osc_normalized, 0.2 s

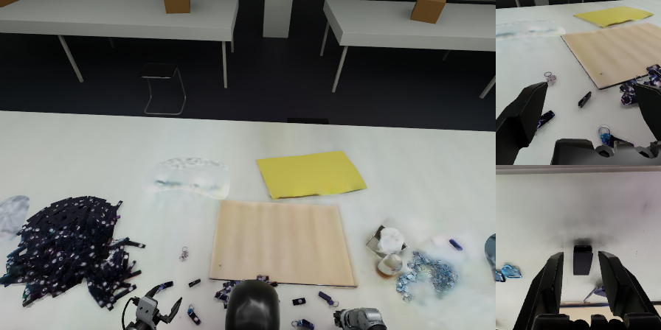R 162 -311 19, 17 0 -99, 1 100 0, 32. L 159 278 168, 90 -36 -25, -37 -93 1, 82. Camera -101 22 1073, 68 4 -73, 8 -100 2

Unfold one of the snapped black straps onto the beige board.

[-0.001, -0.005, -0.001, 0.004, -0.003, 0.000, 0.28, 0.000, 0.000, 0.000, 0.000, 0.000, 0.000, -1.00]
